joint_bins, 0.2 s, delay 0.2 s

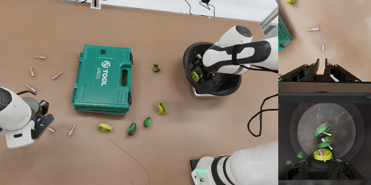R joints -4 9 3 -143 2 154 64, 480 -500 71, 0 0 -100, -90 -45 0, 69. L joints 60 1 -112 -169 16 171 54, 223 235 64, 0 1 -100, -86 50 0, 23. Camera -1 -2 851, 42 -20 -89, -6 -98 20

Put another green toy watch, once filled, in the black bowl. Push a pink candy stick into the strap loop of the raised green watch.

133 107 132 124 132 110 112 221 128 128 128 128 128 128 128 66
